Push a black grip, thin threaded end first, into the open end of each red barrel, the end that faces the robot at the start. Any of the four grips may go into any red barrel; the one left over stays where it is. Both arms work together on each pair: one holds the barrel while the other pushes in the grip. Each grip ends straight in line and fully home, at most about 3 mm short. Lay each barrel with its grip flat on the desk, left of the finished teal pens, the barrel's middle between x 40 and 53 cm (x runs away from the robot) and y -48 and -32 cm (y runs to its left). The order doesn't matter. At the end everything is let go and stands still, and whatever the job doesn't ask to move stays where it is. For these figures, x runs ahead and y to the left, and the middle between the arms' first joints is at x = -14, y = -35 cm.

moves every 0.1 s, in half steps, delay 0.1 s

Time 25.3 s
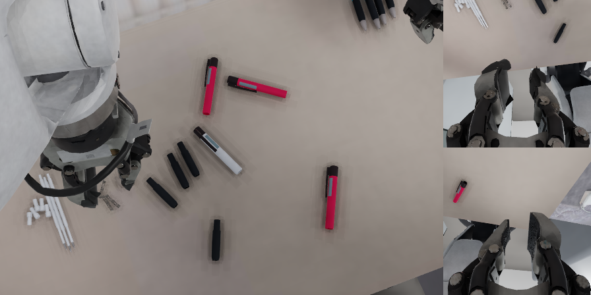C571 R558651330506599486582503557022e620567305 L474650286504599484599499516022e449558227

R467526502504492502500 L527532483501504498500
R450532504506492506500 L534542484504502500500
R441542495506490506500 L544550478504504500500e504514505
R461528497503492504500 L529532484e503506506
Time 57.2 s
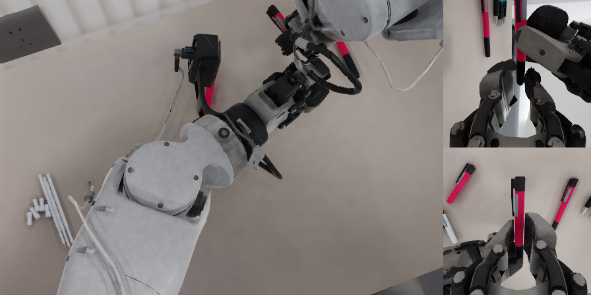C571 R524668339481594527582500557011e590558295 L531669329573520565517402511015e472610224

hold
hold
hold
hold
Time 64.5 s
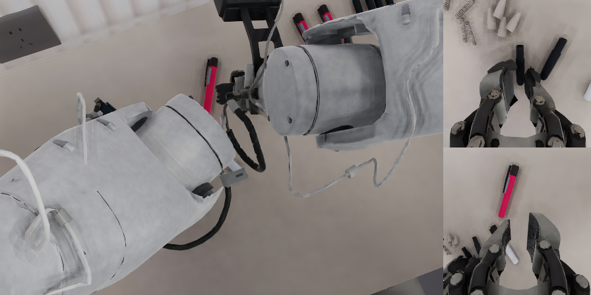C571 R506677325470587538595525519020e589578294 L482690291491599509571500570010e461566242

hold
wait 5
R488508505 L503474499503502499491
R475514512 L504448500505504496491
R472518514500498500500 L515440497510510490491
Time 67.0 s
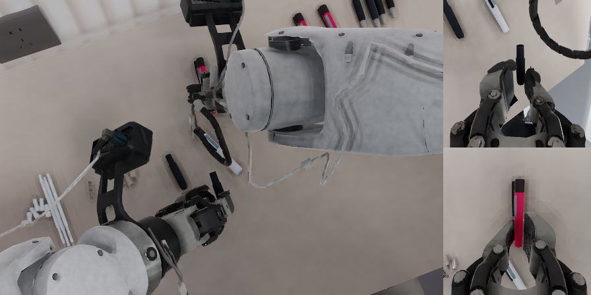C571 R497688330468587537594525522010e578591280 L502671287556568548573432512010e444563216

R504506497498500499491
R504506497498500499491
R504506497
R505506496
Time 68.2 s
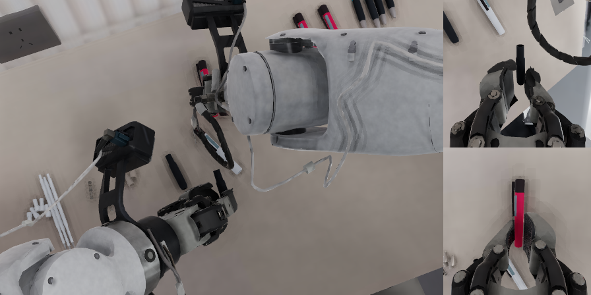C571 R498686328468587537594525523010e580589283 L504672289558565550571430508010e445565218

R524436518502490496491 L548504538507502495491
R542446523503490495491 L549504540510500494491
R552458526504490493491e555458546 L549504540513502493491e518538521
R553470524504488493491e551466537 L550506539513502493491e519542520
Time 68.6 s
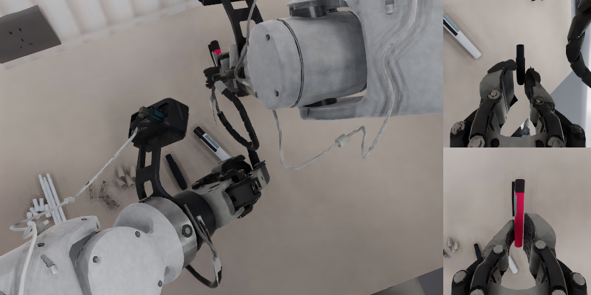C571 R504676331469588536593520530010e587579292 L513672298561558554568427502010e448570224

R550474521503488495491 L549504540511500492491
R544478520504486493491 L551504537511502492491
R540482519505486491491 L549504540513502493491
R532484517505488491491 L547506539513502493491
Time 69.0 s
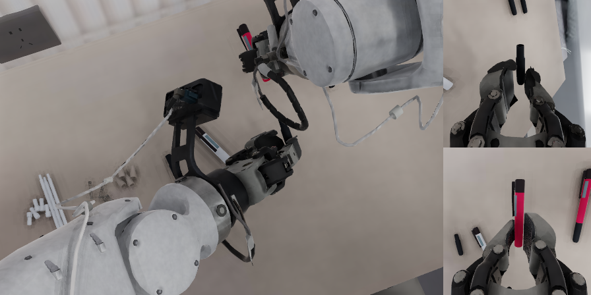C571 R515671335471589535590514540010e596571298 L524673307565549559564423493010e454578230

R526486514505488491491 L548504538513500493491
R522488514504486493491 L541504534513500493491e526542512
R520490513504486493491 L536504529511502492491e526540507
R518492512506490494491 L526504528511500492491
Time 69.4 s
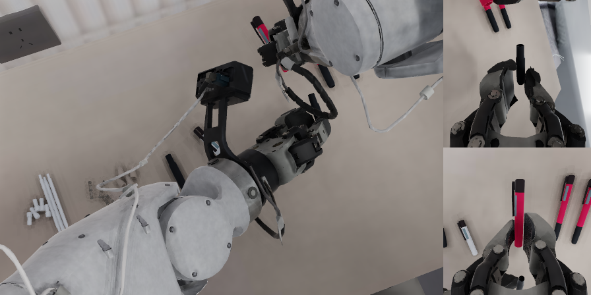C571 R519670337472590534587509548010e597567299 L532673313567541562560421486010e459585233

R513492509506490494491 L521502528513500493491
R512494507504490493491 L513502523513500493491
R510494508503492495491 L507502520511502492491
R508494507502494496491 L504504518510502494491
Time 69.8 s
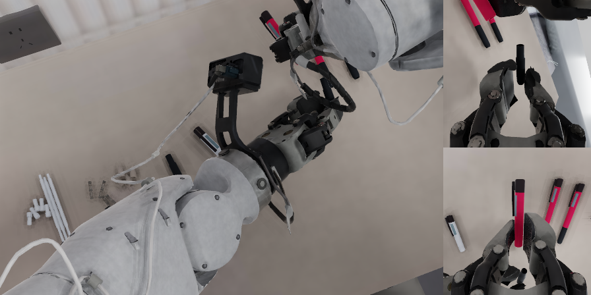C571 R522669338474590535584504554010e598564300 L535673319570531565556420479010e464591235

R510494508502496496491 L500502516509500496491
R508494507502496496491 L499502513507500495491
R508494507 L498500512507500495491
R506494506 L496500511506500497491
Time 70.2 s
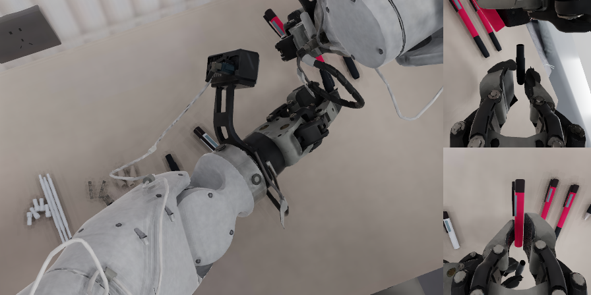C571 R523668339475590535582501557010e598563300 L535673322571524566552419472010e468595236

R503496504 L495500509505500498491
R501498503 L495500509
L495500509504500497491
R501498503 L498500508e504514493
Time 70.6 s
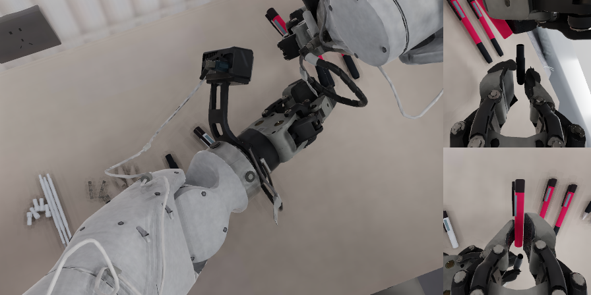C571 R524668339475590535582501557010e599562300 L534673324572520566551419470010e469597236

R500498504 L500502504e500512491
R500498504
hold
hold
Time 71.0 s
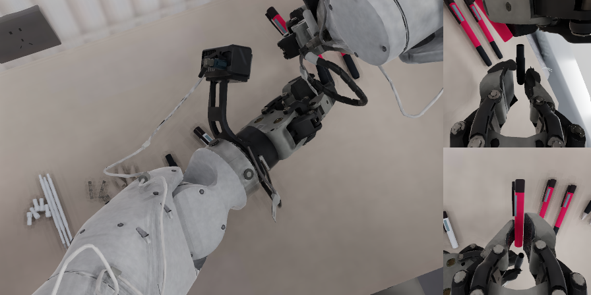C571 R524668339475590535582501557010e599562300 L534673324572520566550419469010e470598235

hold
L497502501
L494502499
L494502499
L496502500
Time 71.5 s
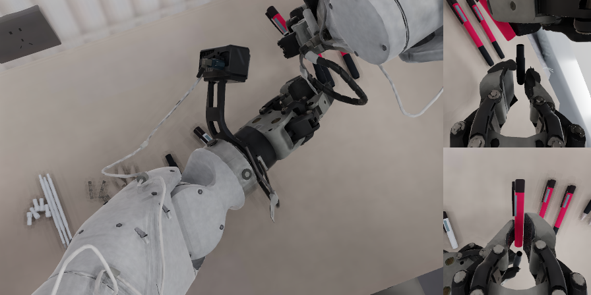C571 R524668339475590535582501557010e599562300 L533673324572520567551419470010e470598235

hold
hold
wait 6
L499500502
L498498504
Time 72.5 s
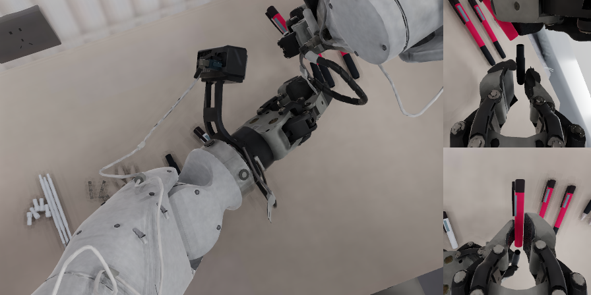C571 R524668339475590535582501557010e599562300 L533674324572520567551419469010e470598235

L498498504
L497498505
L496498507
L495498509
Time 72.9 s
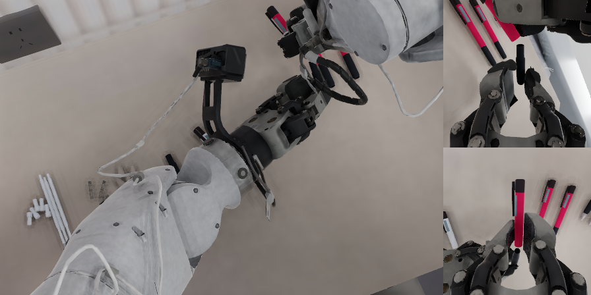C571 R524668339475590535582501557010e599562300 L532674325572520566551419470010e470598235

L495498509
L495500509
L495502509e504512493
L495502509e502512492
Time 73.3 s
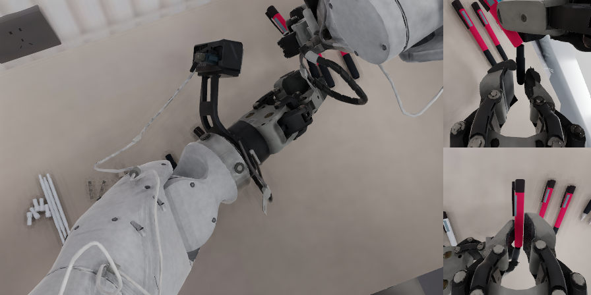C571 R524668339475590535582501557010e599562300 L532674326573520566550419469010e471599235

L494498506490496490491
L498494504478494481491
L498492504476494478491
L496490503474492477491
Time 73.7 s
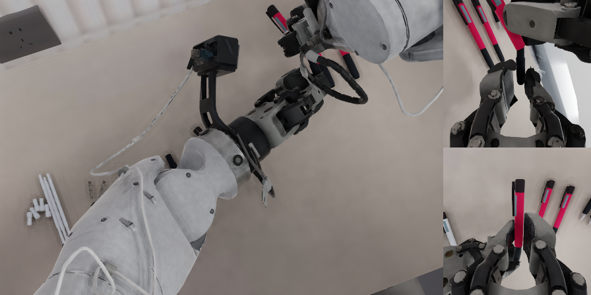C571 R524668340475590535582501557010e599562300 L532673327573519566542412479010e471600234

L495490504474492477491e490508481
L494490506474494477491e492512482
L491488509474492477491
L490488510473492478491
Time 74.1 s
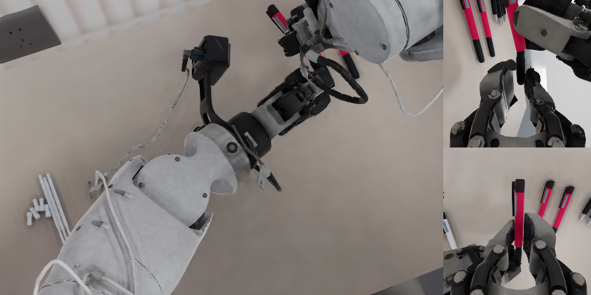C571 R524668340475590535582501557010e599562300 L533670327574519565526403499010e470602232

L491492509483494486491
L493496508492498493491
L495500504
L496500503
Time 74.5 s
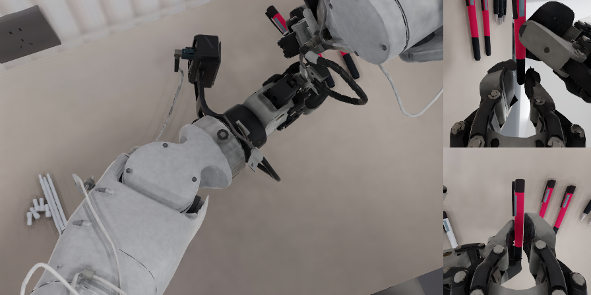C571 R524668339475590535582501557010e599562300 L531669328574520564517402510010e469602231

L496500503
L498500504
hold
L496500503
hold
L499500502500498500514
L499500502500498500513
L498500499500500500510
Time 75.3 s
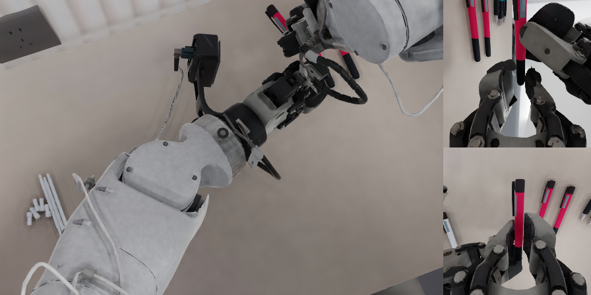C571 R524667340475590535582501557010e599562300 L531669329573520565517402511016e469602231

hold
hold
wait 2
L490498490
L477496480
